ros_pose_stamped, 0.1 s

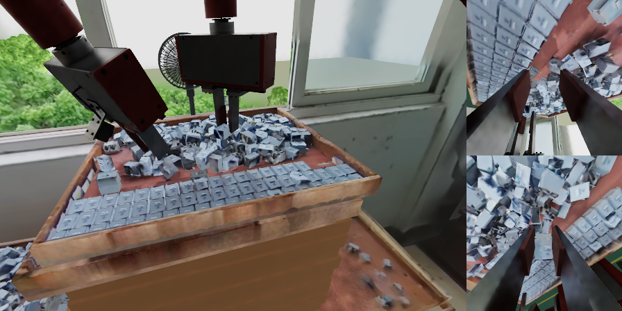R 468 -84 73, 3 -3 -100, -70 -71 0, 19. L 418 48 69, 24 -33 -91, 80 61 -1, 34. Base. Head -14 30. Camera 85 -11 223, 85 -18 -49, -22 -97 -2
right_pose: {position: {x: 0.4682, y: -0.0835, z: 0.0730}, orientation: {x: 0.924, y: -0.381, z: 0.018, w: 0.007}}
right_gripper: {position: 0.0189}
left_pose: {position: {x: 0.4180, y: 0.0476, z: 0.0686}, orientation: {x: 0.433, y: 0.876, z: -0.099, w: 0.186}}
left_gripper: {position: 0.0335}
base: {forward: 0.0000, left: 0.0000, turn_left: 0.000}
head: {pan: -0.245, tilt: 0.521}

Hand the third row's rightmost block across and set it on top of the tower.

right_pose: {position: {x: 0.4610, y: -0.0359, z: 0.0665}, orientation: {x: 0.911, y: -0.411, z: 0.012, w: 0.006}}
right_gripper: {position: 0.0000}
left_pose: {position: {x: 0.4180, y: 0.0478, z: 0.0689}, orientation: {x: 0.433, y: 0.876, z: -0.099, w: 0.186}}
left_gripper: {position: 0.0330}
head: {pan: -0.244, tilt: 0.521}
